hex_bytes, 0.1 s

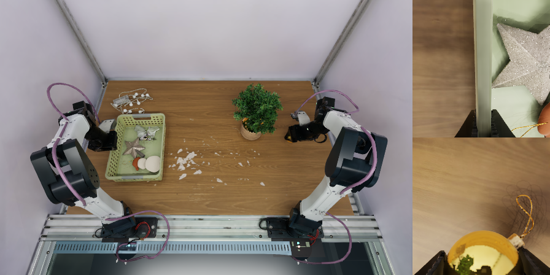R 375 803 473, -27 93 26, 95 21 22, 47. L -383 779 410, 11 99 13, 99 -12 3, 6. Camera 849, 0 86 51, 100 0 0

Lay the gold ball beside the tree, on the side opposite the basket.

82280D8358077FC8018538087FD80E802806808FFF
